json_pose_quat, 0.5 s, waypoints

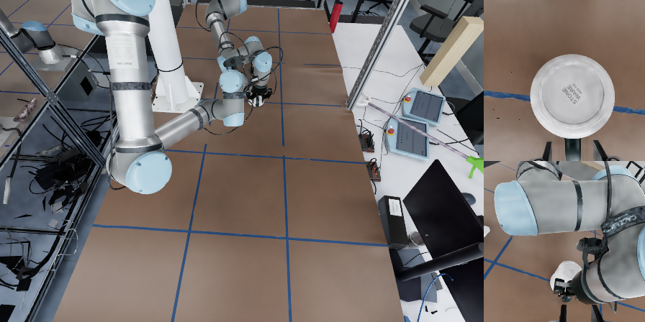R 395 -199 271, 17 76 -63, 93 9 36, 31. L 454 -65 58, -2 25 -97, 99 11 0, 50. Camera 417 -1131 1001, -2 57 -82, 100 6 1
{"right": {"position": [0.395, -0.199, 0.271], "rotation": [0.180, -0.549, -0.717, -0.389], "gripper": 0.031}, "left": {"position": [0.454, -0.065, 0.058], "rotation": [0.092, -0.661, -0.740, -0.084], "gripper": 0.050}}

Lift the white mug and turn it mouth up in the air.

{"right": {"gripper": 0.032}, "left": {"position": [0.454, -0.062, 0.053], "rotation": [0.094, -0.661, -0.740, -0.082], "gripper": 0.000}}
